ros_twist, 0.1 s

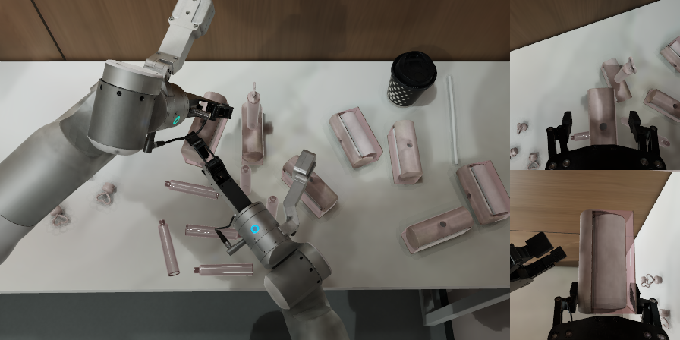R 503 87 172, 79 61 -2, 2 -6 -100, 61. L 552 80 243, 56 -20 -81, -33 -94 0, 70. Camera 146 3 872, 42 -1 -91, 1 -100 2

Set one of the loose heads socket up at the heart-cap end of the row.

right_twist: {linear: {x: 0.027, y: 0.006, z: 0.005}, angular: {x: 0.05, y: 0.08, z: -0.10}}
right_gripper: {position: 0.020}
left_twist: {linear: {x: 0.004, y: 0.020, z: 0.012}, angular: {x: 0.06, y: -0.02, z: 0.04}}
left_gripper: {position: 0.070}
